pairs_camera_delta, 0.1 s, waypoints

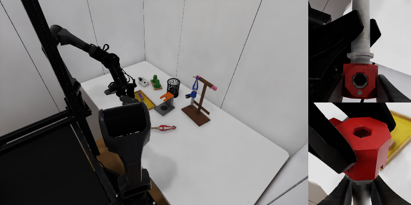R -127 41 790, -6 -22 97, 95 28 12, 18. L -114 -5 766, 43 90 -11, 67 -24 70, 30. Camera 696, 0 -75 -67

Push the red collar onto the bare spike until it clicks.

R: position x=+0 y=-3 z=-1 rotation rx=+0.2 ry=-0.1 rz=+0.1 grip=-18 | L: position x=-7 y=+14 z=+8 rotation rx=-0.1 ry=-0.3 rz=+1.5 grip=-30
